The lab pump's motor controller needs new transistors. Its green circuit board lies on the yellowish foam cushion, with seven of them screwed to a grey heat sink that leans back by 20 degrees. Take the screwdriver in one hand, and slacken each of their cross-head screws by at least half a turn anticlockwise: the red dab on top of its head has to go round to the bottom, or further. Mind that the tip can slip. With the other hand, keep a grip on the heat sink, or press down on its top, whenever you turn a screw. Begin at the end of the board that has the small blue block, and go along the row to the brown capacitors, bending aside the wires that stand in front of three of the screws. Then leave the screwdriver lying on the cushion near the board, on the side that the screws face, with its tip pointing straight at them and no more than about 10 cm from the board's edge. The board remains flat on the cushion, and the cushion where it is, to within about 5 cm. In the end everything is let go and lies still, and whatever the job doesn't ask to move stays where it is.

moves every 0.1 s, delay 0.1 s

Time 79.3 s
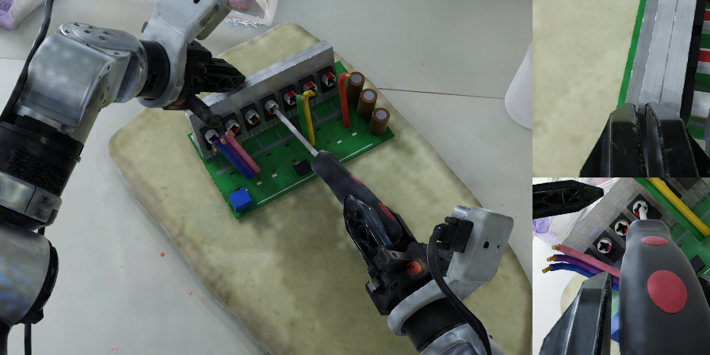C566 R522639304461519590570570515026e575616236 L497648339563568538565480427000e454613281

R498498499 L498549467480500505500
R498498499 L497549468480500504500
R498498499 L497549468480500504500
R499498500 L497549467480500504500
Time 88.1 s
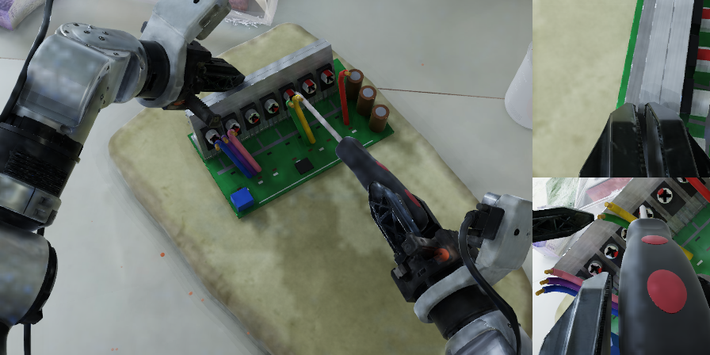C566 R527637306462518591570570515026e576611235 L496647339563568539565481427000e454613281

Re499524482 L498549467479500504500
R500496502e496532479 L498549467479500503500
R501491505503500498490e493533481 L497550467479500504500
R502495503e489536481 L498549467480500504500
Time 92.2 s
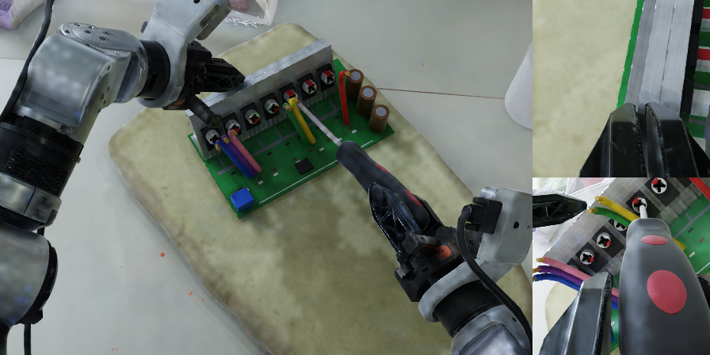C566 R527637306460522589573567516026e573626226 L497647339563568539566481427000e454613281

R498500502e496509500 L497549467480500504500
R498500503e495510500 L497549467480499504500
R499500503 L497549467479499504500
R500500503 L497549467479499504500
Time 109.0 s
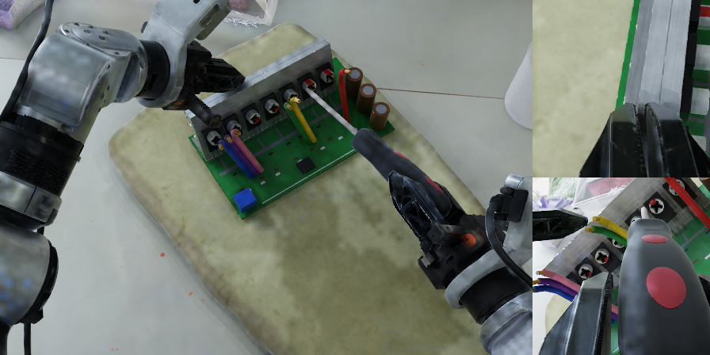C566 R531636308457518588572566522026e572627226 L496648339563568538565480427000e454613281

R503504501e497506499 L498549468481500504500
R504504500499501497490 L498549468481500504500
R505503501499501497490 L498549468481499505500
R505503501 L498549468480499504500
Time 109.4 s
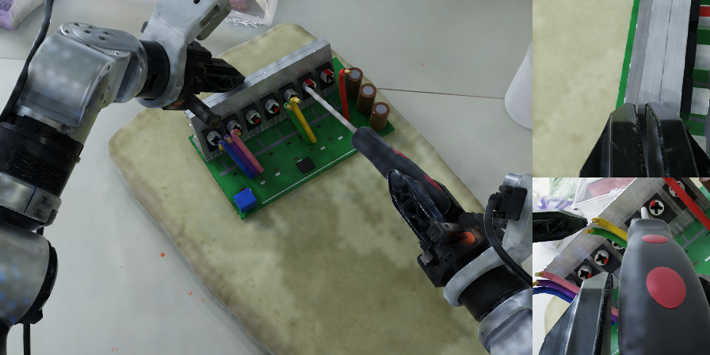C566 R531636309457518588572566522026e572628226 L497648339563568538565481427000e454613281

R504502501 L497549468480499504500
R502501500 L497549468480500504500
L497549468480499504500
L497549468480499504500
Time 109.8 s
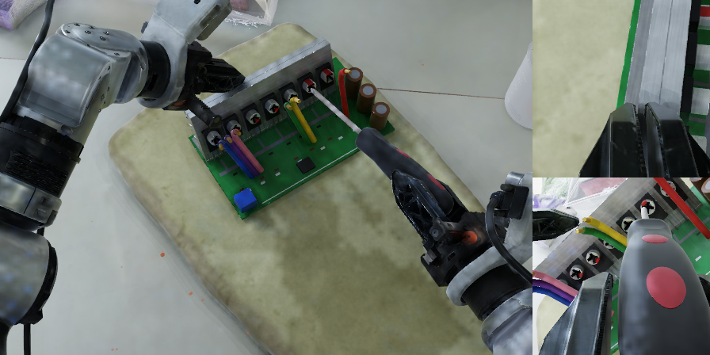C566 R532636309458519589573565521026e572628226 L497648339563568538565481427000e454613281

L497549468480499504500
L497549468480500504500
R501501500 L497549468480500504500
R502501501501498500490 L497549468480499504500
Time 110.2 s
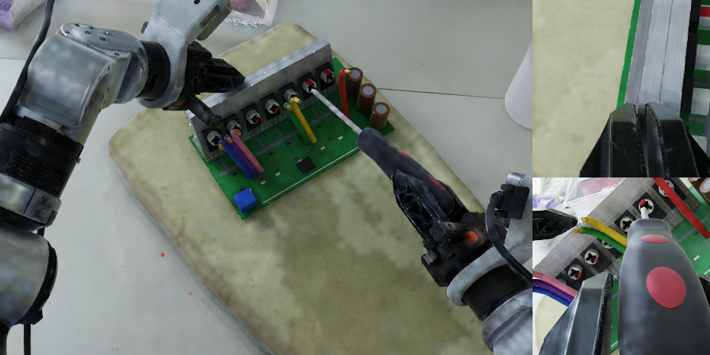C566 R532637309458520589573565521026e572628226 L497648339563568538565481427000e454613281

R502501502 L497549468480499505500
R502501502 L497549468480499505500
R500500502e496508501 L497549468480499504500
R499500502e495510502 L497549468480500504500
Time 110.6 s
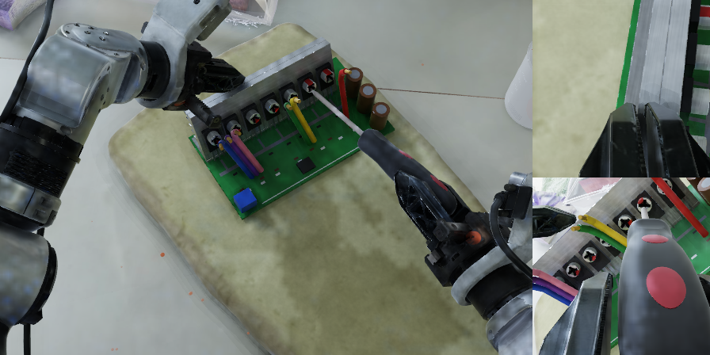C566 R532637309456519588573565522026e572628226 L497648339563568538565481427000e454613281

R499499503 L498549468480500504500
R499500503 L497549468480499504500
R499499503 L497549468480499505500
R498500503 L497549468480499505500
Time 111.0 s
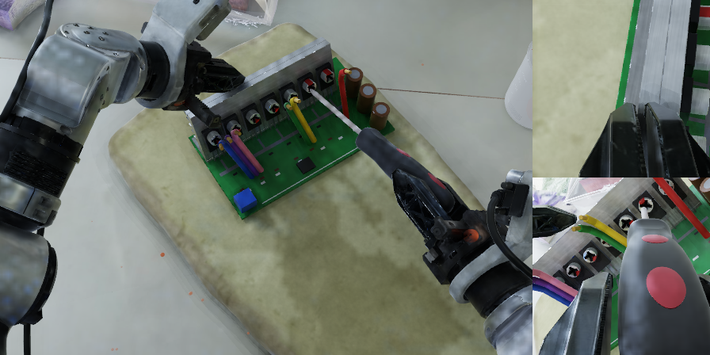C566 R532637310456519588573565522026e571630226 L497648339563568538565481427000e454613281

R498501502 L497549468480499505500
R498501501e496507501 L497549468480499504500
Re496506501 L497549468480499504500
L497549468480500504500
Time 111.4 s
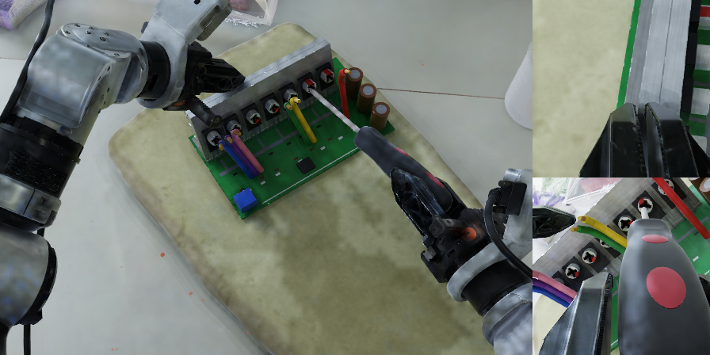C566 R532638310456519588573565522026e570631227 L497648339563568539565481427000e454613281

L497549468480500504500
L497549468480500504500
L497549468480499505500
L497549468480499505500
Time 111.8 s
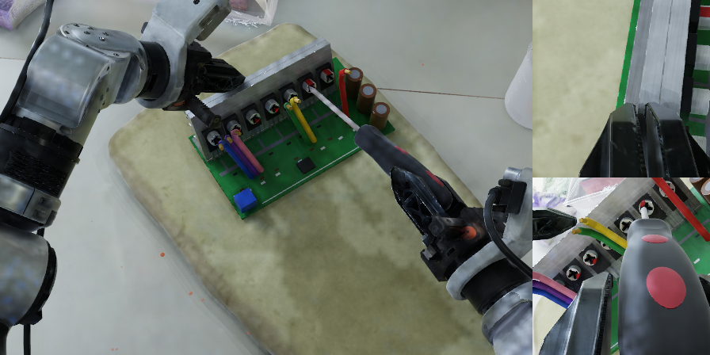C566 R532637310456519588573565522026e570631227 L497648339563567538565481427000e454613281

R500500500500501500490 L497549468480499505500
L497549468480499505500
L497549468480500504500
R498499501 L497549468480500504500
R498500501 L497549468480499504500
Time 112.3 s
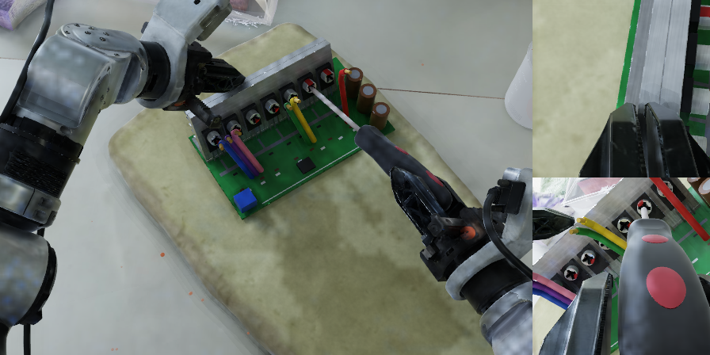C566 R532637310457519588573565522026e570632227 L497648339563568538565481427000e454613281

R498501502e495508502 L497549468480499505500
R498501502501500499490e495508502 L497549468480499505500
R499501502501499497490 L497549468480499504500
R498501502507495488490 L498549467479500504500
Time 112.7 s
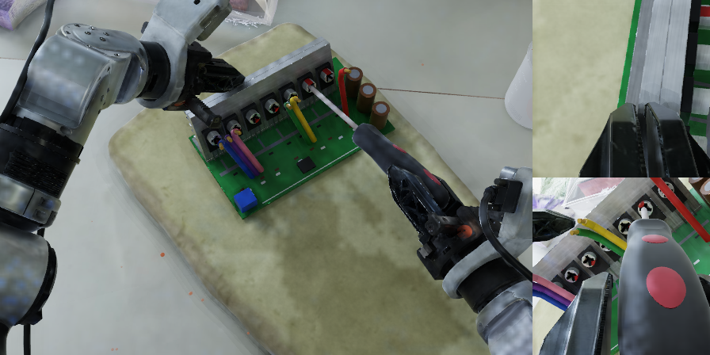C566 R531638311457519588574564522026e569633227 L496648339563568539566481427000e454613281

R497502502513491480490 L498549467479500504500
R497502501519487472490 L497549467479500504500
R497503500521485467490 L498549467480500504500
R498502499523485465490 L498549467480500504500
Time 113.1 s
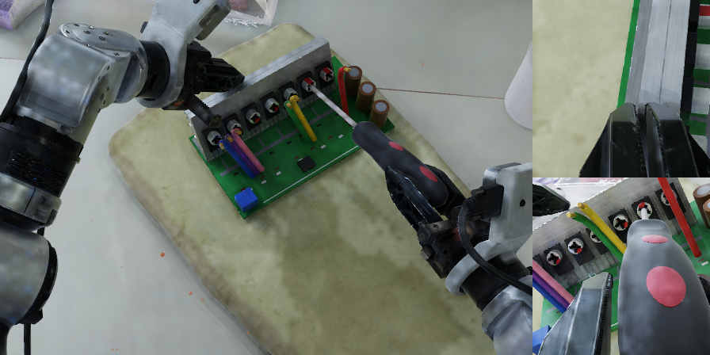C566 R531638311452516586583539539026e570632228 L496648339563568539566481427000e454613281

R498502499523485465490 L498549467480500504500
R498502499523484465490 L498549467480500504500
R499502499523484464490 L497549467480500504500
R499503499524484464490 L497549468480500504500
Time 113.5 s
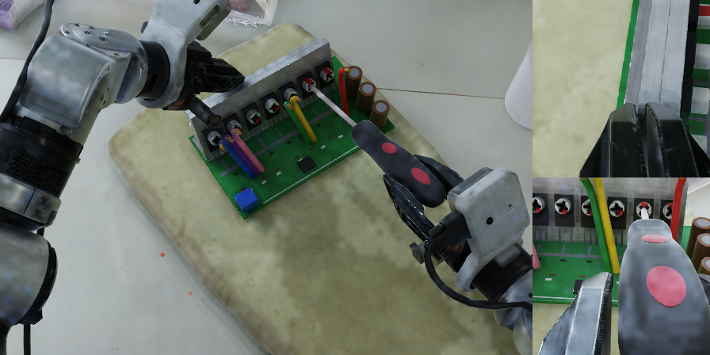C566 R530638311443516580580489559026e572628229 L496648339563568539565481427000e454613281

R499503499524485464490 L498549468480499504500
R499503499524485464490 L497549468480499504500
R499503499524485465490 L498549468480499505500
R500503499524485465490 L498549467479500505500
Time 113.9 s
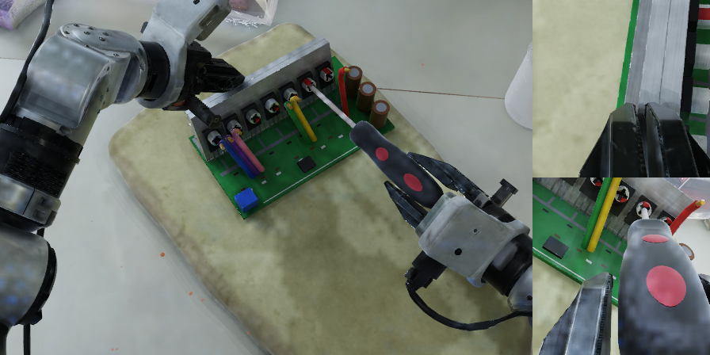C566 R530638310436522574552442563026e573625231 L496648339563568539565481427000e454613281

R500503500524485465490 L497549467479500504500
R501502500519487471490 L498549467480500504500
R501502500515490477490 L498549467480500504500
R502502500505497492490 L498549467480500504500
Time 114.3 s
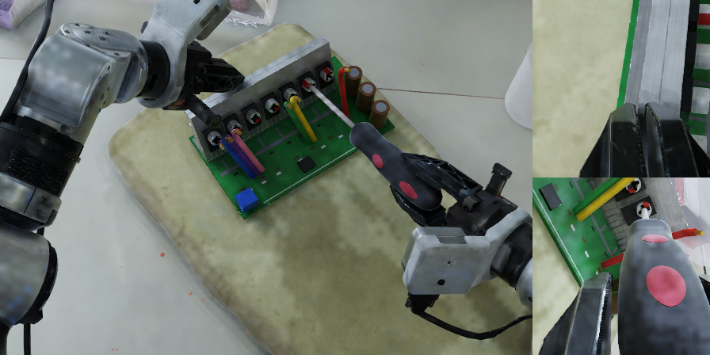C566 R529639310433530568512414550026e574622233 L496648339563568539566481427000e454613281

R502501499498502502490 L498549467480499504500
R504500497497503505490 L498549467480499504500
R505498496498502503490 L498549468479500504500
R504498497494504508490 L498549468479500504500
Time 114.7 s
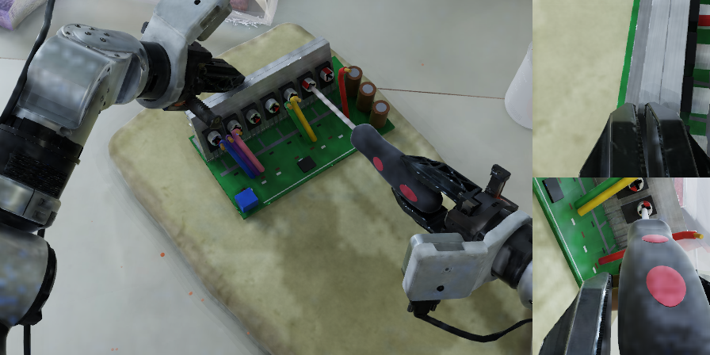C566 R530639309434531568509413548026e574621233 L496648339563568539566481427000e454614281

R503498499489507516490 L497549468480500504500
R502498501483512526490 L498549467481500504500
R501498501479514533490 L498549467480500504500
R501498501476516536490 L498549468480499505500
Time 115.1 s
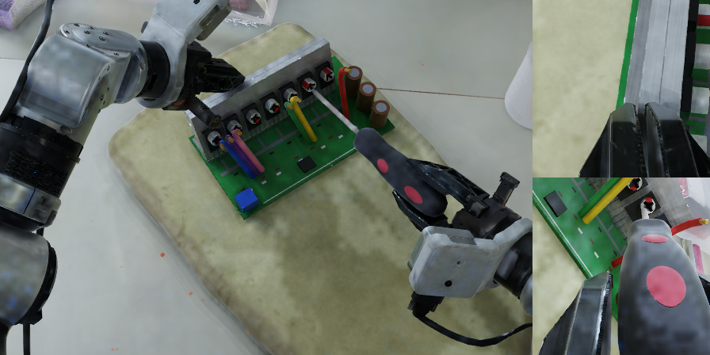C566 R530639309434527570530424557026e574622231 L496648339563568538565481427000e454613281

R502498501475516536490 L497549468479499505500
R502498501476516536490 L497549468480499505500
R501498501476516536490 L498549467480499504500
R501498501476516536490 L498549467480500504500
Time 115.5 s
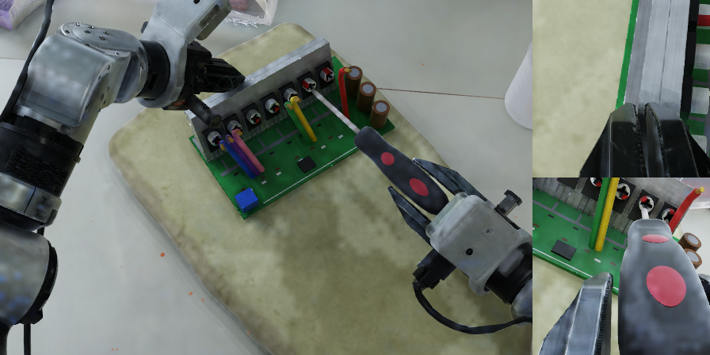C566 R531638309439519577567462563026e573625229 L496648339563568538566481427000e454613281

R501499500476516536490 L498549468480500504500
R501500500475516536490 L497549468479500504500
R501500500475515536490 L497549468480500505500
R501500499475515536490 L498549467480500504500
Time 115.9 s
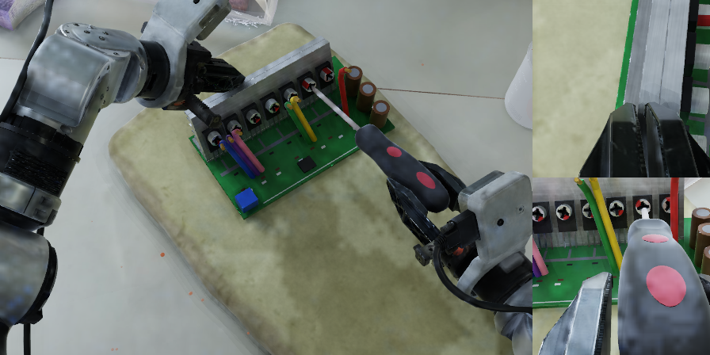C566 R531637310447516584585512551026e571629227 L496648339563568538565480427000e454613281

R501501499476515536490 L498549467480499504500
R500501499479512530490 L498549468480499504500
R499501499483510525490e497505499 L497549468480499504500
R499500498490505515490 L497549468480499504500
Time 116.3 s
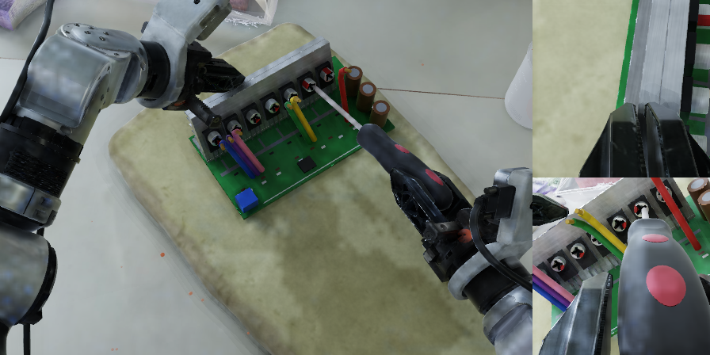C566 R532637310456518588579555528026e570632227 L497648339563568538565481427000e454613281

R499500499495503508490 L497549468480500504500
R499501499498501503490 L497549468480500504500
R499502499 L497549468480500504500
R498501498 L498549468480499505500
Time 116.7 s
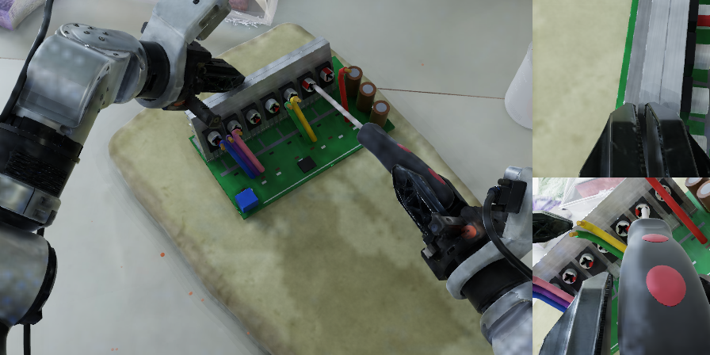C566 R532637311458519589574563522026e569632227 L497648339563567538565481427000e454613281

R498502498 L497549468480499505500
R499501499 L497549468480499505500
L498549468480500505500
L498549468480500504500
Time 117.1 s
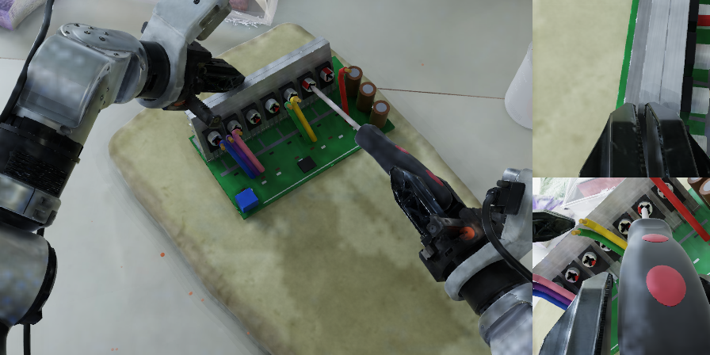C566 R532637310458519589573564521026e569632227 L497648339563568538565481427000e454613281

L497549468480499504500
L498549467480500504500
L497549468480500505500
R501500501500499500490 L497549468480499504500
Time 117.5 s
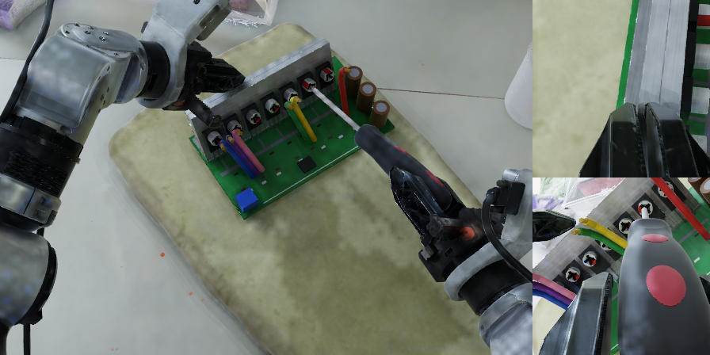C566 R532637310458519589573565521026e569632227 L497648339563568538565481427000e454613281

R502500502 L497549468480499504500
R502501503 L498549468480499504500
R500500503 L497549468480499505500
R499499503 L497549468480499504500
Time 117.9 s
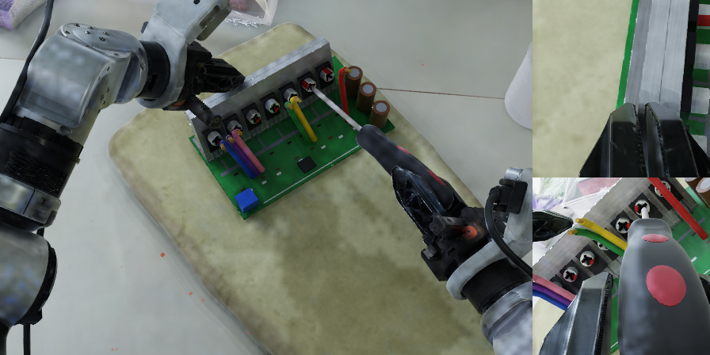C566 R532638311457519588573565521026e569632227 L497648339563568539565481427000e454613281

R498500502 L497549468480499504500
R498500503502499498490e495508504 L498549468480500504500
R498500503503498496490e494508504 L497549468480500504500
R498500503509494487490 L497549468480500504500
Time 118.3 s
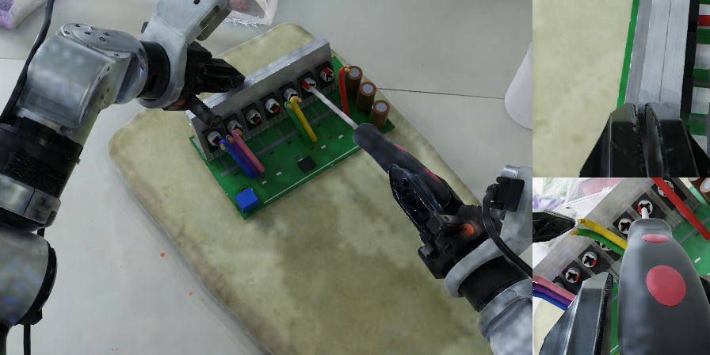C566 R532638311457519588573565522026e569633228 L496648339563568539566481427000e454613281

R497500502514490479490 L498549467479500505500
R497500501519486471490 L498549467480500505500
R497500500523485466490 L497549467480499505500
R498501500524484464490 L498549467480500504500
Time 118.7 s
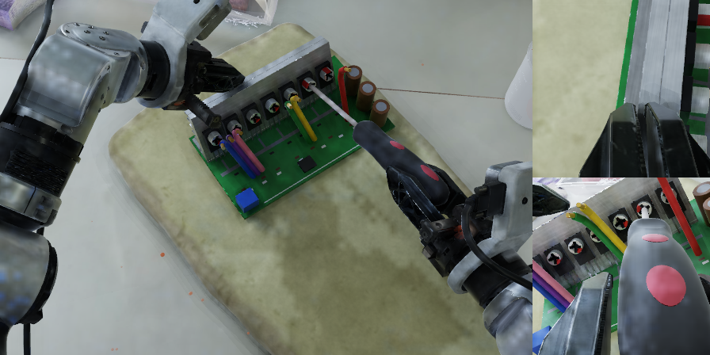C566 R531638312451516586583540540026e569632228 L496648339563568539565481427000e454613281

R498501500525484464490 L498549467479499504500
R498501500525484464490 L497549467479499504500
R498501500525484464490 L497549467479499504500
R498501500525484463490 L498549467479500504500
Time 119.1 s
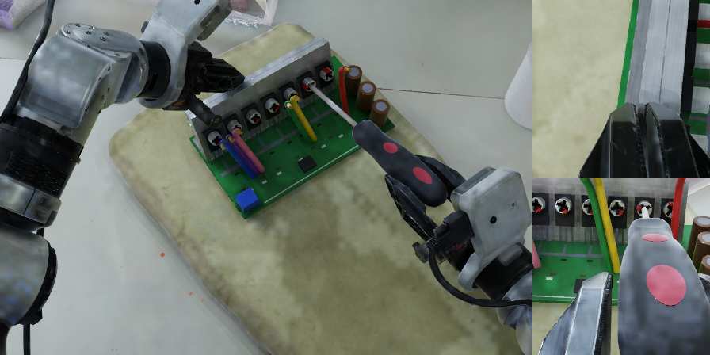C566 R530638311442516580580490560026e571629229 L496648339562568539566481427000e454613281

R499501500525484463490 L498549467479500504500
R499501500525484464490 L498549467480500504500
R499502500525484464490 L498549467480500504500
R499502500525484464490 L498549467480500504500
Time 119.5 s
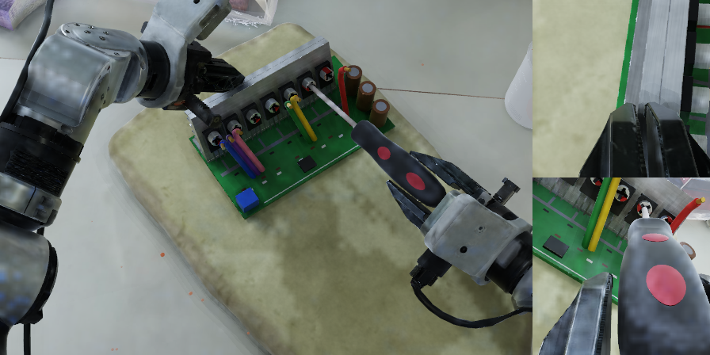C566 R530639311435521573552443563026e572626231 L496648339563568539566481427000e454613281

R499502500525484464490 L497549467480499504500
R499502500521487470490 L498549467480499504500
R499502500516490476490 L498549467479500504500
R500501500506496490490 L497549467479500504500
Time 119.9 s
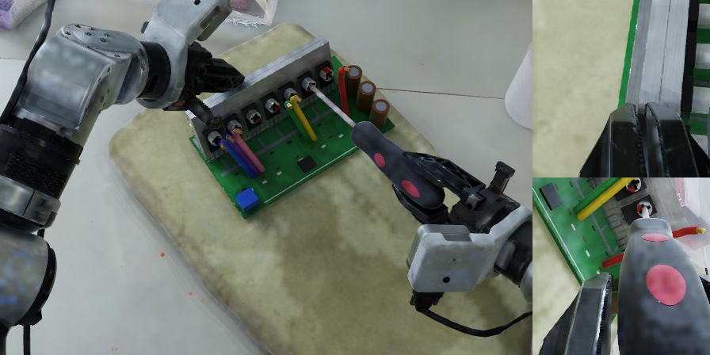C566 R530639310432529567513414550026e573623234 L496648339562568539566482427000e454614281

R501500499499501501490 L497549467479500504500
R503499497497502504490 L498548467480500504500
R504498496498501502490 L498549467480500504500
R504498497495503507490 L498549468480500504500
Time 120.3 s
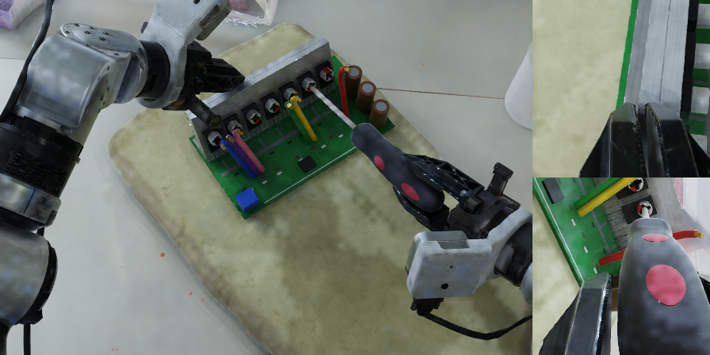C566 R530639310432530567510413549026e574623234 L496648339563568539565481427000e454613281

R503498499489507514490 L497549468480499504500
R502498501482512524490 L497549468480499505500
R502498502478514530490 L498549468480500505500
R502498502476515534490 L497549468480499504500
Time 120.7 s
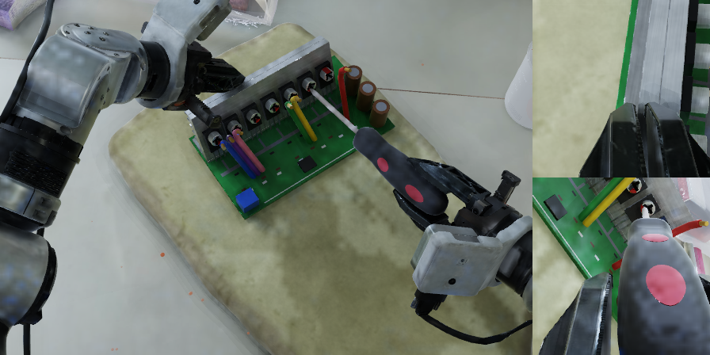C566 R530639309433526569531425558026e574623231 L496648339563568539565481427000e454613281

R502498502476516534490 L497549468480500504500
R502498502476516534490 L498549467480500504500
R502498502476516534490 L497549468480499505500
R502499502476515535490 L498549468480500505500
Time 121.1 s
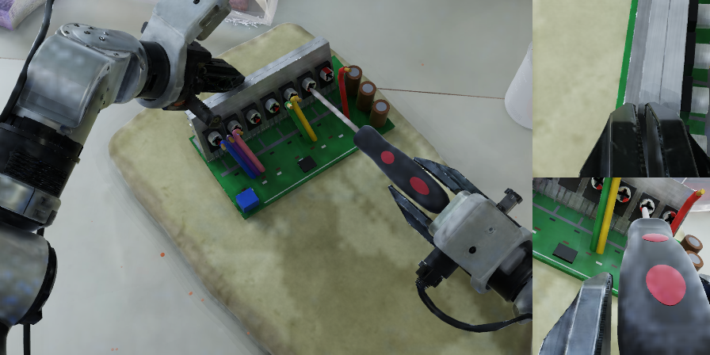C566 R531638309438519576567463564026e573626229 L496648339563568538565481427000e454613281

R502499502476515535490 L497549468480499504500
R502499501475515534490e499503498 L497549468480500504500
R501499500475515534490e499502498 L498549467480500504500
R501499500476515534490 L497549468480499505500
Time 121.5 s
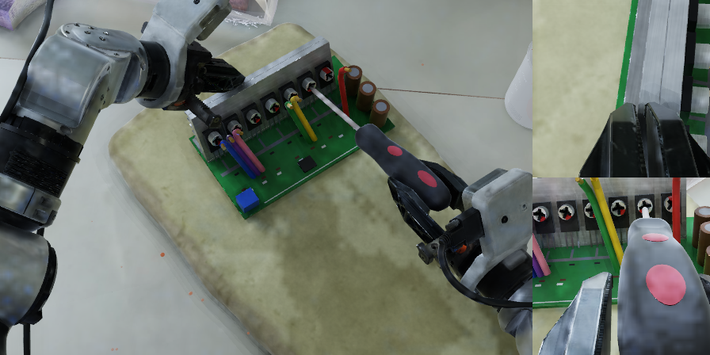C566 R531638310446516583584514552026e571629228 L496648339563568538565481427000e454613281

R500498500476515534490 L498549468480499505500
R501498500480513529490 L497549468480499504500
R500498500483510524490 L497549468480500504500
R500498500491505514490 L498549468480500504500
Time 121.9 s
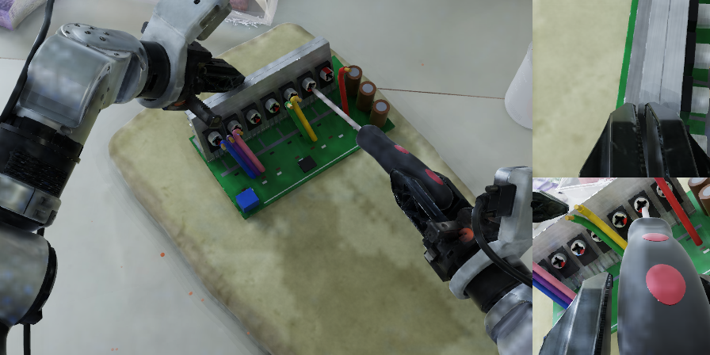C566 R532638311455519587578557528026e570631227 L496648339563568539566481427000e454613281

R500498500496502506490 L497549468480500504500
R499498500 L497549468480499505500
L498549467480500505500
L497549468480500505500
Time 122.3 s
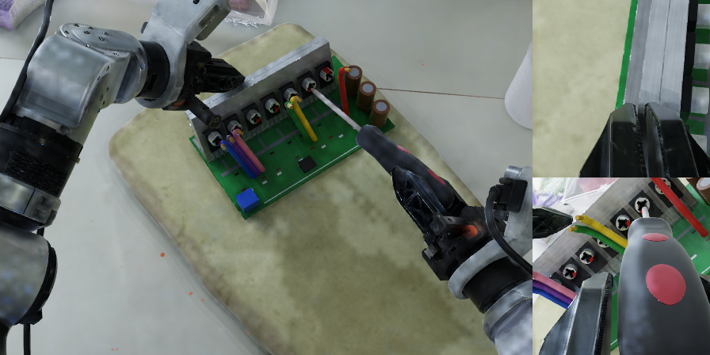C566 R532638311456520588573565522026e570632227 L497648339563568538565481427000e454613281

L497549468480499505500
L498549468480499504500
L498549468480499504500
L497549468480499504500
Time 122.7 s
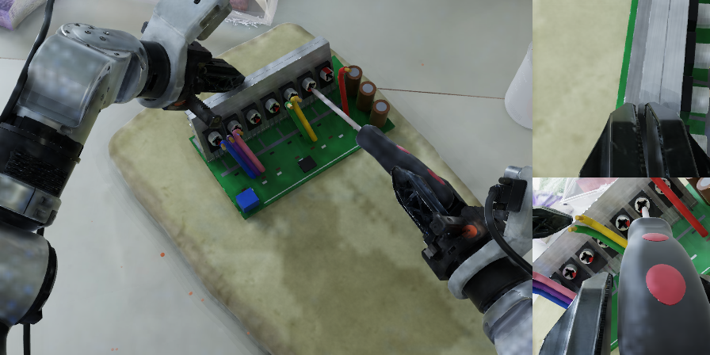C566 R532638311456520588573565522026e570632227 L497648339563568538565481427000e454613281

L497549468480500504500
R500499501 L497549468480500504500
R501499502501499500490 L497549468480500504500
R502499501 L498549468480500505500
R502500501 L498549468480499505500
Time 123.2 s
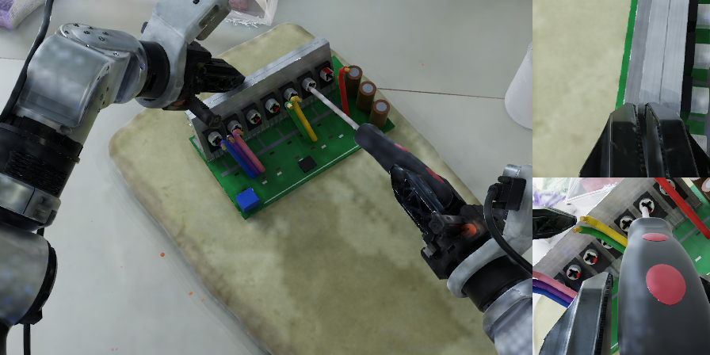C566 R532637311456519587573565523026e570632227 L497648339563567538565480427000e454613281

R501500501 L498549468480499505500
R501501502 L498549467480499504500
R500501503 L497549468480500504500
R500502503e495508503 L498549468480500504500
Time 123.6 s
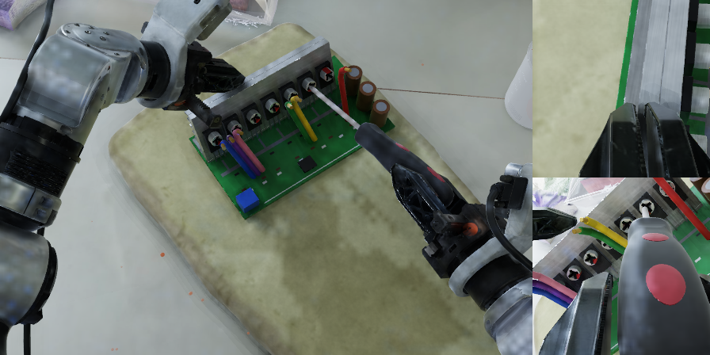C566 R532637311455519587573565523026e569632228 L497648339563568539566481427000e454613281

R499502502501499498490e494509503 L497549468480500504500
R498502502502498497490 L498549467480499505500
R497502502508494487490 L498549467480500505500
R496503501514491480490 L498549467480500504500
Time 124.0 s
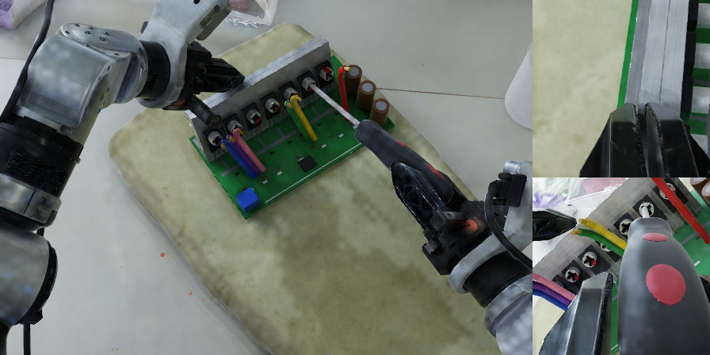C566 R532637312455518587574562525026e568634228 L496648339562568539566481427000e454613281

R497503501520487471490 L498549467479500504500
R497503500523484466490 L498549467479500504500
R497503500525483463490 L498549467479500504500
R498503500526483462490 L498548467480500504500
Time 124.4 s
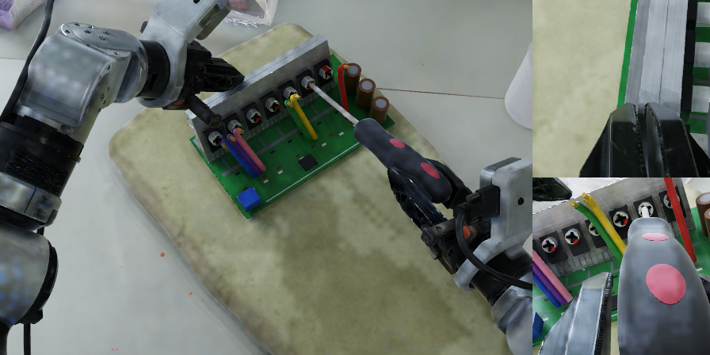C566 R531637312447516583583527548026e570631229 L496648339562568539566481427000e454613281

R498504500527483462490 L498549467480500504500
R498503500527483462490 L499549467480500504500
R498503499527484462490 L498549467480500504500
R499502499527484462490 L498549467480500504500
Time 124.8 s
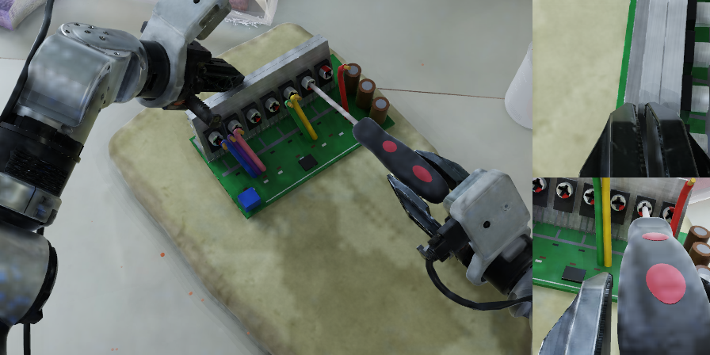C566 R531638311438517576572473565026e571629231 L496648339563568539566481427000e454613281

R499502499527483462490 L498549467480500504500
R500502499527483462490 L498549467480500504500
R500502499527483463490 L498549467480500504500
R500502499527483463490 L498549467480499504500
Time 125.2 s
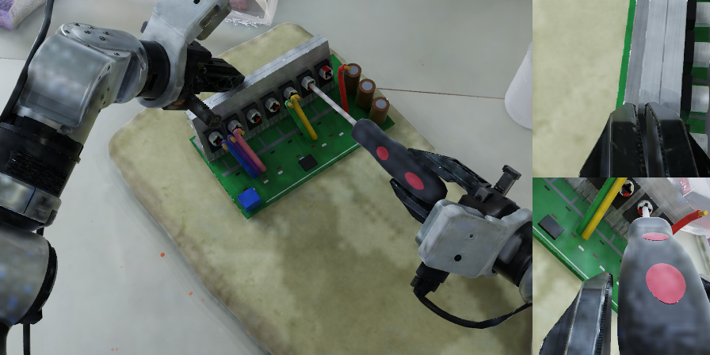C566 R530639311432525569535428560026e572626233 L496648339563568539566481427000e454613281

R500502500522487469490 L498549467480499504500
R500502500517490476490 L498549467479500504500
R501502500506496491490 L498549467479500504500
R501502500499501502490 L497549467479500504500
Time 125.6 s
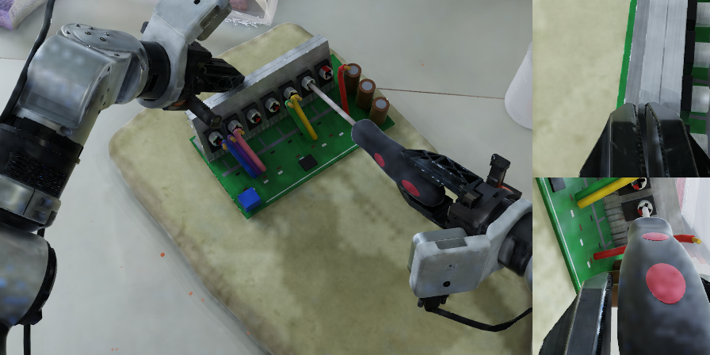C566 R530640311432533565497410543026e573623236 L496648339562568539566481427000e454614281

R501501500496503505490 L498549467480500504500
R501501501497502504490 L498549467480500504500
L498549467480500504500
L498549467480500504500
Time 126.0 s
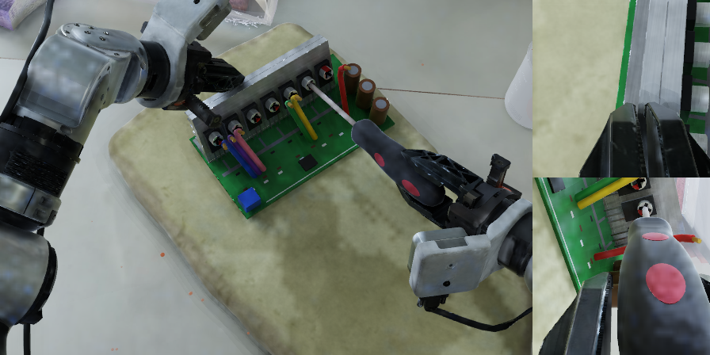C566 R530639311432533565500411545026e573623236 L496648339563568539566481427000e454613281

L498549467480500504500
L498549467480500504500
L498549467479500504500
L498549467479499504500
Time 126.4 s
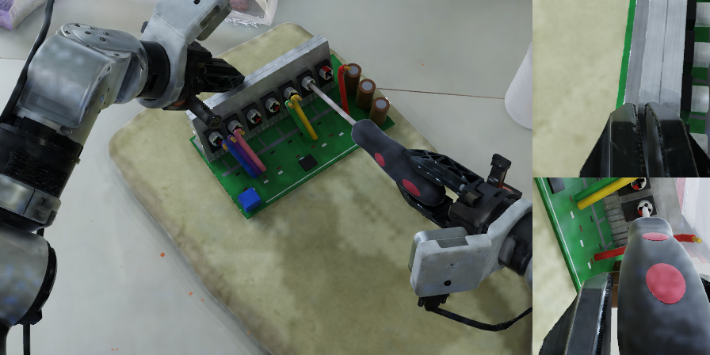C566 R530640311432533565500411545026e573623236 L496648339563568539566481427000e454613281

L497549467479499504500
L498549467480500504500
L498549467480500504500
R501498498501499498490 L498549467480500504500
